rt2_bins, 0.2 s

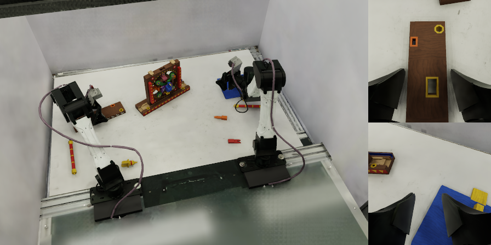R 473 -274 70, 86 48 -18, 48 -87 0, 49. L 422 333 25, 25 -83 -50, -96 -28 0, 85. Camera -595 162 1148, 61 -14 -78, -22 -98 0

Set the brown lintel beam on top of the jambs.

0 128 128 128 128 128 128 104 128 128 128 128 128 128 0
